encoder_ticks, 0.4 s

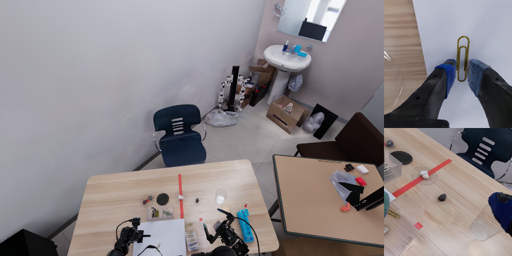R joints -42 31 12 112 2 23 17, 238 -155 226, 82 51 -24, 56 -77 29, 94. L joints -9 -44 34 71 -53 4 53, 227 259 13, 11 -5 -99, -8 -100 4, 11. Camera -83 -59 1281, 67 -4 -74, -9 -100 -3
1565,2403,2188,3320,2076,2311,2236,94,1949,1547,2440,2860,1443,2097,2653,11

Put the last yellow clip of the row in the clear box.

1565,2403,2188,3320,2076,2311,2236,94,1952,1549,2441,2864,1448,2104,2642,2
